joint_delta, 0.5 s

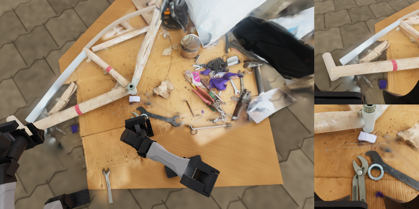R joints 46 80 40 -19 30 38, 245 -140 52, 66 -4 -75, -2 -100 3, 71. L joints 0 72 70 -41 0 0, 333 308 224, 72 0 -69, 1 -100 1, 73. Camera 119 -194 1046, 23 -7 -97, -28 -96 0

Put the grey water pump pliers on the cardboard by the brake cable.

R552467483498525520501 L500500500500500500501
